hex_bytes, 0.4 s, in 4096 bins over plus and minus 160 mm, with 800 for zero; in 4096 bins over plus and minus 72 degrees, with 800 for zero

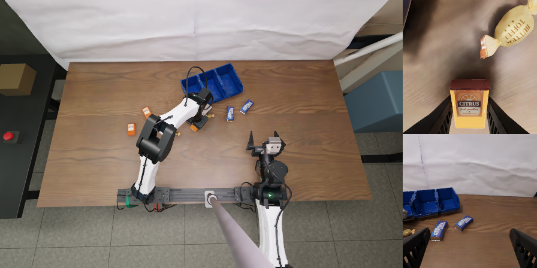R 252 720 221, 2 8 100, 100 -6 -2, 94. L -31 894 333, 0 100 1, 81 0 -58, 38. Camera 913, -1 96 29, 100 1 0

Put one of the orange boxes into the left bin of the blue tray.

80080080080080080000091B7174A187790A8E2FFF
